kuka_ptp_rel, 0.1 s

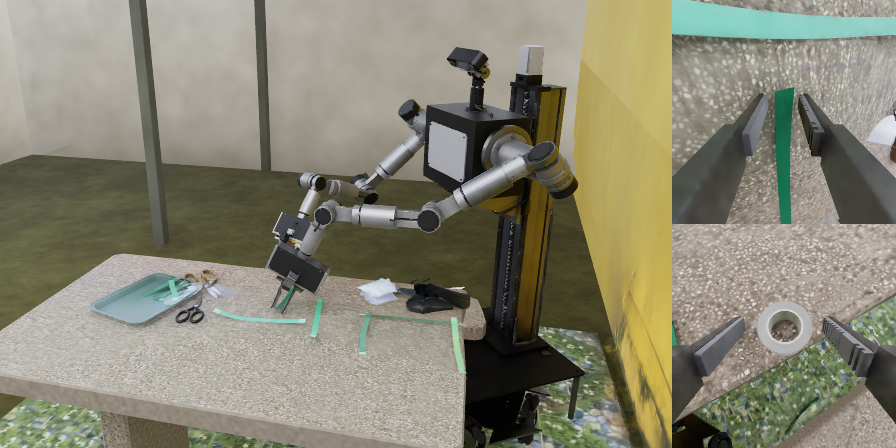R joints 133 -77 -111 -75 32 75 -8, 563 -210 18, 55 28 -79, 45 -89 0, 64. L joints -140 -117 118 -33 0 64 -93, 635 62 20, 38 -19 -91, 73 -54 42, 25. Camera 1026 1618 851, -32 -88 -34, -94 34 0

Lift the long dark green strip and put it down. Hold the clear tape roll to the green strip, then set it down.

R: PTP_REL {A1 0.12, A2 -0.08, A3 -0.03, A4 0.29, A5 -0.01, A6 -0.12, A7 -0.07}
R: GRIP(64.7)
L: PTP_REL {A1 -0.31, A2 0.02, A3 -0.05, A4 0.75, A5 -0.19, A6 -0.52, A7 0.06}
L: GRIP(23.7)
